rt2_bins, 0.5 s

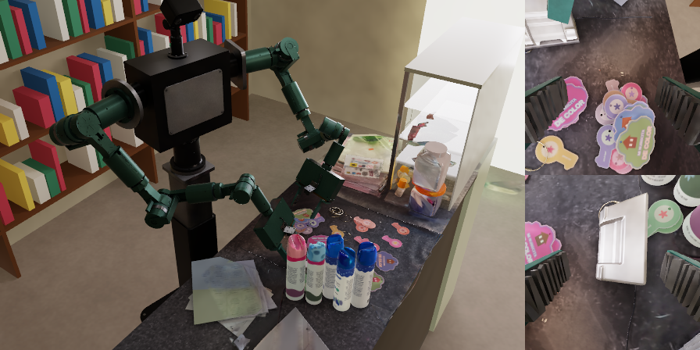R 513 29 76, 42 30 -86, 37 -92 -14, 79. L 428 173 122, -8 -53 -84, -99 -7 14, 79. Base. Camera 1413 -944 1281, -60 56 -56, 68 73 0

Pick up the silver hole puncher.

0 128 128 128 128 128 128 0 100 136 139 125 127 92 0 128 128 128
